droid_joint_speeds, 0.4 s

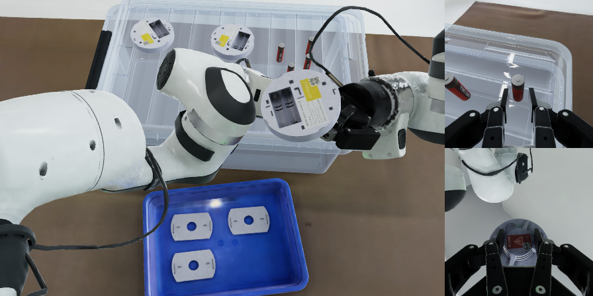R joints 14 -3 -2 -133 98 56 64, 311 -63 453, -52 72 46, -78 -62 11, 46. L joints -50 13 2 -113 -84 154 102, 500 -136 201, 20 -79 -57, -97 -24 0, 28. Camera 1 13 910, 50 4 -87, 7 -100 -1

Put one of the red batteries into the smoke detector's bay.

[0.00, 0.00, 0.00, 0.00, 0.00, 0.00, 0.00, 0.94, 0.00, 0.00, 0.00, 0.00, 0.00, 0.00, 0.00, 1.00]
